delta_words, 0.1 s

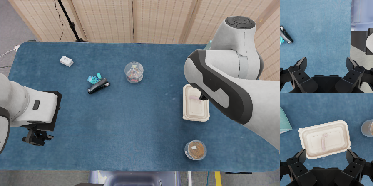R 271 643 267, 7 99 -14, -30 -12 -95, 85. L -266 524 104, 2 100 -1, -6 -1 -100, 85. Camera 831, 1 93 36, 100 -1 0

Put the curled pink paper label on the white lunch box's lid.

done
